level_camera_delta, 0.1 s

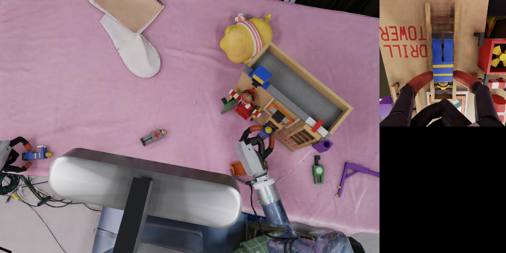R 222 997 170, 65 9 75, -75 -1 66, 27, tips 28 104 114, 23 126 139, 4 69 73, -14 77 67, -32 79 67. L -503 1087 109, 53 85 5, -12 1 99, 37, tips -17 91 121, -3 124 150, 7 71 81, 25 77 72, 45 80 77. Camera 1111, 0 98 18, 100 0 0

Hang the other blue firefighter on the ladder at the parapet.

R500500500500500500473t500500500i500500500l500500500 L503505501500500500506r500500500
